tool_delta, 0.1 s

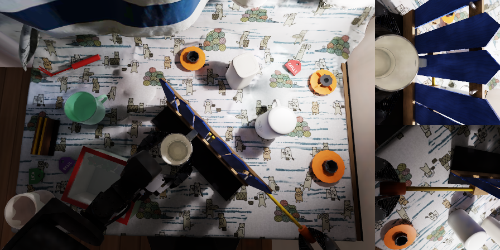R 281 575 -180, -10 82 56, 67 -36 65, 20. L -32 582 28, 54 67 51, 68 0 -73, 80. Camera 691, -1 99 15, 100 1 0

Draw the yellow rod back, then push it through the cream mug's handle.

R516505505502501502480 L500500500500500500459
